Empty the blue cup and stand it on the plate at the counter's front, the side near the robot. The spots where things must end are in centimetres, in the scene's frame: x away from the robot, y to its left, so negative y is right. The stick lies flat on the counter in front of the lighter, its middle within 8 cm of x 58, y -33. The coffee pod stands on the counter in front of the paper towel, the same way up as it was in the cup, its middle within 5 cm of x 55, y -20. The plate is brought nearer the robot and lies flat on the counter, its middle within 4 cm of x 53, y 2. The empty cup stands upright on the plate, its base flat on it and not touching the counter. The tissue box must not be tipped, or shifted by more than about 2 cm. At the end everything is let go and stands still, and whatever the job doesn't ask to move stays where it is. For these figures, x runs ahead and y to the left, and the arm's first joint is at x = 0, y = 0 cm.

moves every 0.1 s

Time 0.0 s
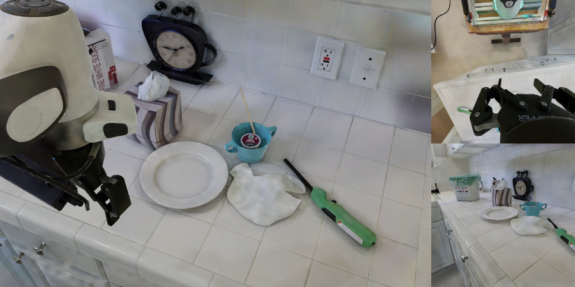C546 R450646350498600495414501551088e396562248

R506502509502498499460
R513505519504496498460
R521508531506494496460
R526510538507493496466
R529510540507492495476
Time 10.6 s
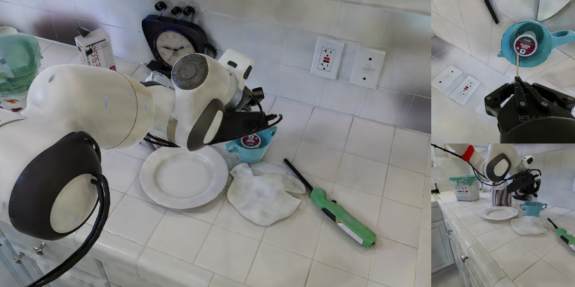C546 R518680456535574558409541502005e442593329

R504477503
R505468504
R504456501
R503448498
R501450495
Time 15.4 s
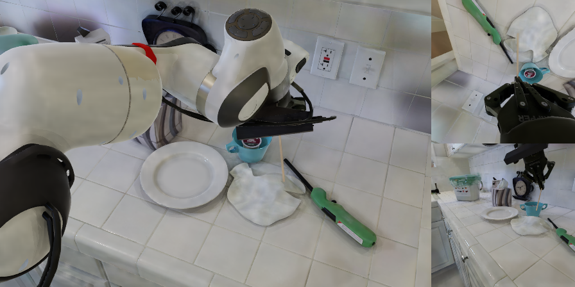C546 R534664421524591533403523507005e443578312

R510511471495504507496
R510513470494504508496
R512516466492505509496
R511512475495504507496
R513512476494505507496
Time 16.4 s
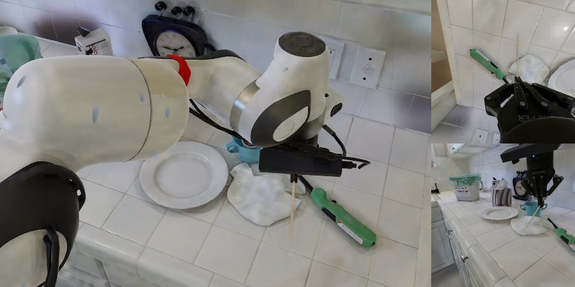C546 R540675394510599510401508514005e447578309

R523525478490508506496
R522520485492507504496
R523522485491507504496
R523523482489507505496
R525525477488508505496
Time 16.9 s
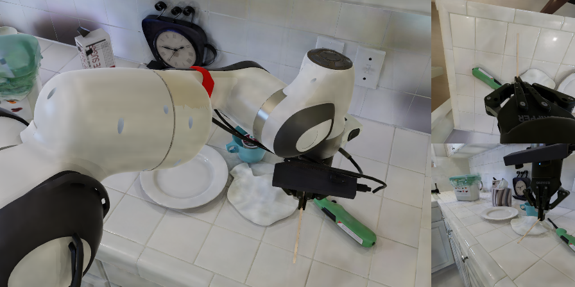C546 R543683380500600495402501522005e452584311

R524521486491507503496
R523525488492506502496
R521526490492505502496
R520527490492505502496
R519525493493504501496
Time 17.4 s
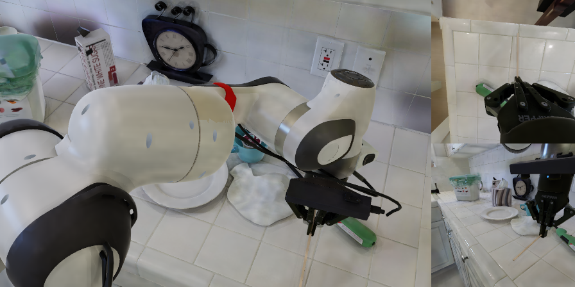C546 R547690371494599485404499528005e457590313

R517523498496503500496
R515521503498502499496
R513519505
R512516506
R513515507
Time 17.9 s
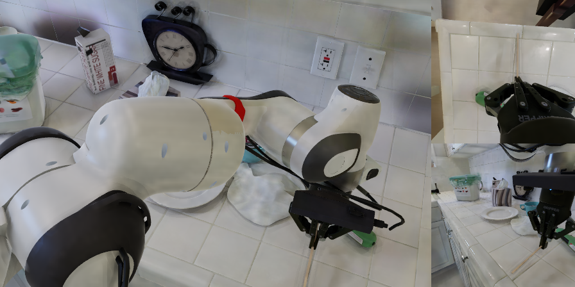C546 R549696367492598481405498530005e460594314

R513515508500501497496
R514515508500501497496
R514516508500501497496
R514514509500501496496
R515511511501501496496
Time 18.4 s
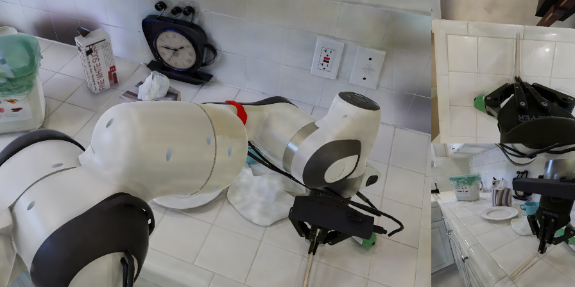C546 R549699366490597480405497530005e461595315

R515509512501501496496
R514507512501501496496
R514507512501501496496
R514507512501500496496
R514507512501500496496
R514507512501500496496
R514507512501500496496
R514507512501500496496
R512507510501500497496
